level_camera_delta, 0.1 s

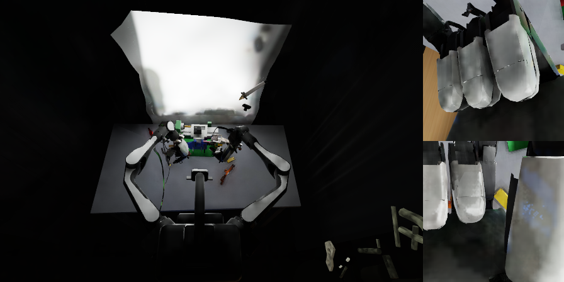R 27 1140 639, -56 46 69, 3 -82 57, 22, tips 39 99 68, 43 50 73, 26 76 4, 40 74 -8, 53 73 -26. L -208 1199 562, -33 41 -85, 76 65 2, 28, tips 36 -100 71, 36 -46 72, 20 -73 12, 33 -72 -2, 47 -71 -16. Camera 1301, 2 86 51, 100 -2 0

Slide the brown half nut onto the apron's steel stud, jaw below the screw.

R500500500500500500506t500499500i500500500m500500500 L496505503500501500506t500501500i500500500
